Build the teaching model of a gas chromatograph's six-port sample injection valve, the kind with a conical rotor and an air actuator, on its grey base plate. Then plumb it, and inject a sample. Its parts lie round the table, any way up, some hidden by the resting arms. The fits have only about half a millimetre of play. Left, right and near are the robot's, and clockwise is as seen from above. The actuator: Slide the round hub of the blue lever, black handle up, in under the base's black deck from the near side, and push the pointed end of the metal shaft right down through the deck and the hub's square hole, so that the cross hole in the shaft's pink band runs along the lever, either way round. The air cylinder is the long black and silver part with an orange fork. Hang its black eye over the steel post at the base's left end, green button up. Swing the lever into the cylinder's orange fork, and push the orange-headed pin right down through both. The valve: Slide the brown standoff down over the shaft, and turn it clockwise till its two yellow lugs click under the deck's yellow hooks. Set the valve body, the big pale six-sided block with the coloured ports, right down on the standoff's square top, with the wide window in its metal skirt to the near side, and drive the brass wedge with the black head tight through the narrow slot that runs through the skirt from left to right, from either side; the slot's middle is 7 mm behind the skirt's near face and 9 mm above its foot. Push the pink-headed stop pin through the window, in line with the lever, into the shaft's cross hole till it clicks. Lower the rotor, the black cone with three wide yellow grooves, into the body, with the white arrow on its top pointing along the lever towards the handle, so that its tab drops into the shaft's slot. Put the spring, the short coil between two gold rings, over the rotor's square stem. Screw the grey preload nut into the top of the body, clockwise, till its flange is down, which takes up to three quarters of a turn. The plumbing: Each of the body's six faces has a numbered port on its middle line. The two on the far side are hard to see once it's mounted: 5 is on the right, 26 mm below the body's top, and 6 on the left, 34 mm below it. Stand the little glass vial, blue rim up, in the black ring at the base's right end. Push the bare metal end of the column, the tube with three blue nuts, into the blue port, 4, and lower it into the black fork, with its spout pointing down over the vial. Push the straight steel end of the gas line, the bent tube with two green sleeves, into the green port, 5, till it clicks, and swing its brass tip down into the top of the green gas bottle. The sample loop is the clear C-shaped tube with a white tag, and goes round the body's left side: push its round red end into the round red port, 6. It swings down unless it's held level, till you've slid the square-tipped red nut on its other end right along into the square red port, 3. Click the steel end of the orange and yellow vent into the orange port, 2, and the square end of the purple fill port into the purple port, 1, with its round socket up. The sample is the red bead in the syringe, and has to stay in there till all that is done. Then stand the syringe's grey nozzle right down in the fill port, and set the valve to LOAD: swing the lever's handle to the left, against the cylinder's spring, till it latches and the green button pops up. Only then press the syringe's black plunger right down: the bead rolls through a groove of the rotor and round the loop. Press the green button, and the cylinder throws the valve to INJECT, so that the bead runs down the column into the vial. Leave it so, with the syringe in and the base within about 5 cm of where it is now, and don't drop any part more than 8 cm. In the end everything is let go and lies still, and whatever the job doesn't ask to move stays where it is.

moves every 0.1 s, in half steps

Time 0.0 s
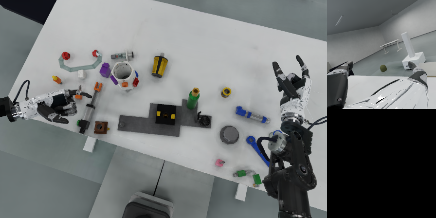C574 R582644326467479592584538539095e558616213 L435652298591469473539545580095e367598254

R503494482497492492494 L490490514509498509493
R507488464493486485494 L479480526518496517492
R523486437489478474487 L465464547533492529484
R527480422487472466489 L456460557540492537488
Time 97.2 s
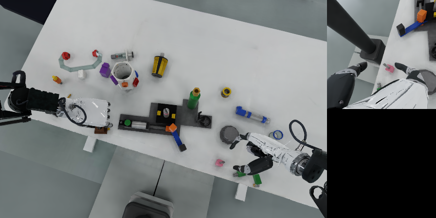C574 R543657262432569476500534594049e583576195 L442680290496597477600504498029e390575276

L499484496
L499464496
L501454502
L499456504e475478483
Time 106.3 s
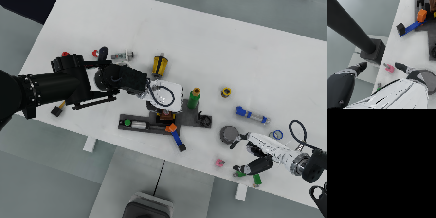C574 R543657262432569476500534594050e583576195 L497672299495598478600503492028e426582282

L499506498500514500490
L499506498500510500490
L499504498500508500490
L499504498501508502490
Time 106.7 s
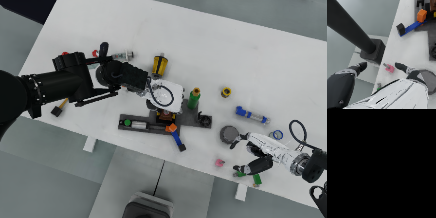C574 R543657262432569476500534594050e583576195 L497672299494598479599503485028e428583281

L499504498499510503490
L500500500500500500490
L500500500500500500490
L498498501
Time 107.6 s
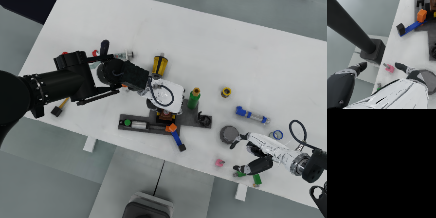C574 R543657262432569476500534594050e583576195 L497672299493597479598504482028e429584281

L500500500500500500507
hold
hold
hold
L500496500500500500533
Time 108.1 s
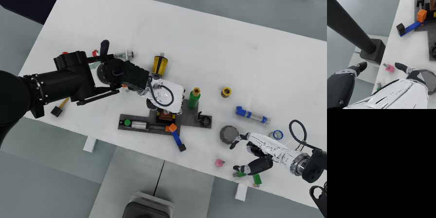C574 R543657262432569476500534594050e583576195 L497671299493597479598503482036e429584281

L501492502500500500533
L501494502500500500518
L501496502500500500505
L501480504
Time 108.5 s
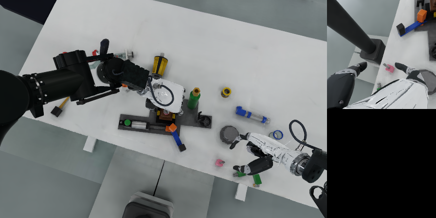C574 R543657262432569476500534594050e583576195 L497671299492597479598504481058e429583281

L503460508
L504448511
L504446511
L503466508
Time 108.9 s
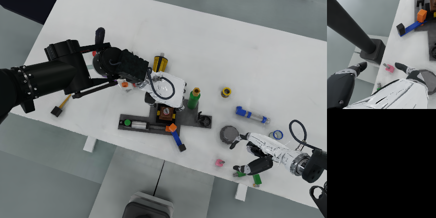C574 R543657262432569476500534594050e583576195 L497662300492597479598504481058e427577281

L501486504
hold
hold
hold
L488490508494490496500
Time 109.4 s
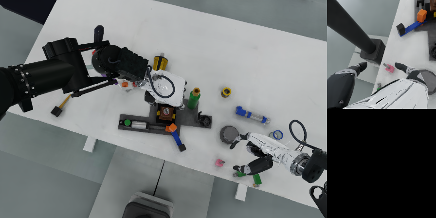C574 R543657262432569476500534594050e583576195 L497660301493597478598503482058e426576281

L475482515490480489500
L451474529484468482500
L438466535479460480500
L417458549473448475507
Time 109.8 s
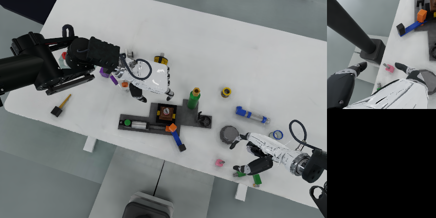C574 R543657262432569476500534594050e583576195 L489654305513593466599489506059e412575282

L408452552468440468507
L399454557466436467527
L398456555466434467525
L403466551467436469517
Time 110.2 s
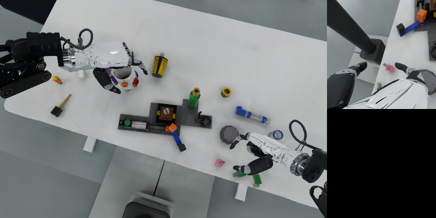C574 R543657262432569476500534594050e583576195 L471643316552575459581473553085e390576276

L410476547467438469509
L419490542465438470505e429526456
L426502537465438470500e440528459
L435538526463440470500
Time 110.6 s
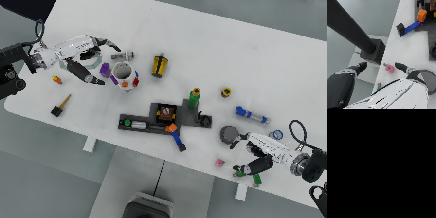C574 R543657262432569476500534594050e583576195 L459639324580552471547474584089e378579269

L455552523465442472500
L480572511468452475500
L499582503472458478500
L508578497475466481500
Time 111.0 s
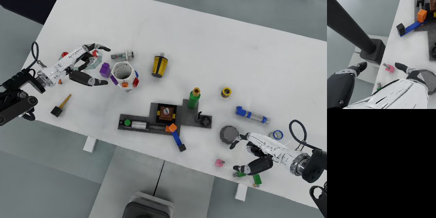C574 R543657262432569476500534594050e583576195 L453649330595530497507488599089e376588267

L509568495480472484500
L506552498485478488500
L505542496489484491500e505546490
L504522499494492496500e501530489
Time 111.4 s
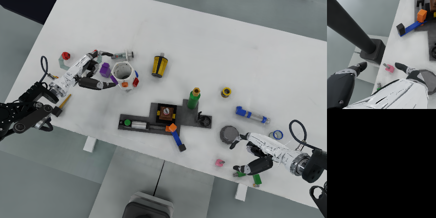C574 R543657262432569476500534594050e583576195 L454658331597521511489498599089e379598267

L497522491
L499508496
hold
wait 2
L518504503
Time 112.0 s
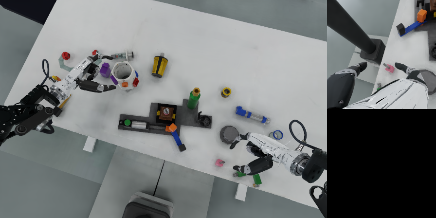C574 R543657262432569476500534594050e583576195 L454661330597521512488500599089e379600266

L535508503
L543506503
L537506503
L522502501
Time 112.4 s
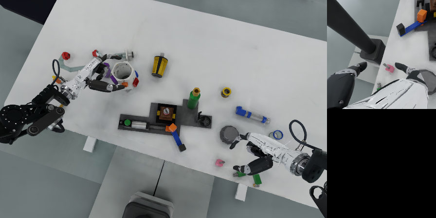C574 R543657262432569476500534594050e583576195 L460662330597521512488500599089e382602268

L508500499
L503500501500500500475
L500500500500500500475
L500498500500500500460
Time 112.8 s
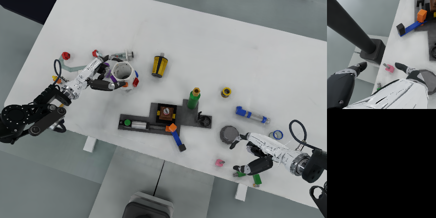C574 R543657262432569476500534594050e583576195 L461663330597521512488500599068e383603268

L500498500500500500460
L500500500500500500460
L500500500500500500460
L500500500500500500460
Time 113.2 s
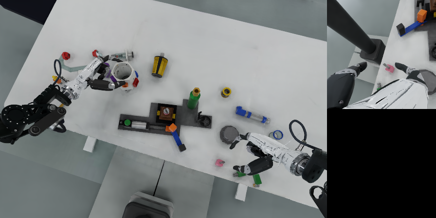C574 R543657262432569476500534594050e583576195 L461662330597521512488500599063e383603268

L500480500
L500460500
L499450504e479478492
L497454505e480482492
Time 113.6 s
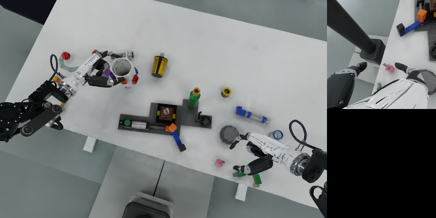C574 R543657262432569476500534594050e583576195 L462655330597521511488500599063e380599268

L496480499
L496494501
hold
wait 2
L511486490500508500490
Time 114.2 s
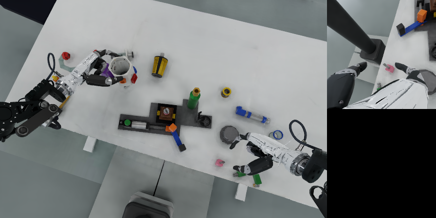C574 R543657262432569476500534594050e583576195 L462654330597521511489500599063e379597267

L525474479500516500490
L543458465502526499490
L553450455502534499490
L566442444501544497490
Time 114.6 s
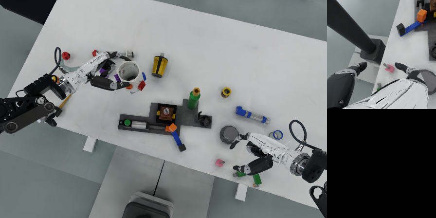C574 R543657262432569476500534594050e583576195 L471646321597521490511501599063e379593269

L576438437500550500490
L578444436502548499490
L577450439501546497490
L570466443499542498490
